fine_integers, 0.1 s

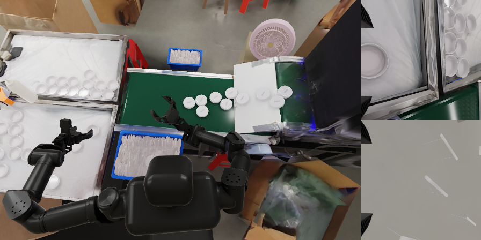R 486 68 293, 51 61 61, -77 64 0, 94. L 438 522 89, 65 -17 -74, -25 -97 0, 94. Camera 0 -44 1245, 36 -1 -93, -7 -100 -2
48633,6803,29329,-3981,8481,8114,9440,43796,52165,8855,28262,-3652,10896,9440

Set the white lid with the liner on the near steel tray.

done
